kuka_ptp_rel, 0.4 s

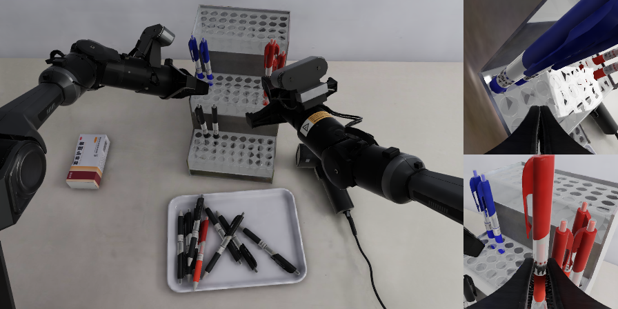R joints 30 107 -60 4 -24 -4, 468 -36 224, 84 48 -27, 50 -87 0, 10. L joints -5 129 -98 -65 57 54, 505 96 165, 30 -78 -55, -52 -62 58, 0. Camera 12 5 718, 52 4 -85, 4 -100 -2

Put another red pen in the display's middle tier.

R: PTP_REL {A1 0.03, A2 0.07, A3 -0.04, A4 0.09, A5 -0.02, A6 -0.06}
R: GRIP(0.0)
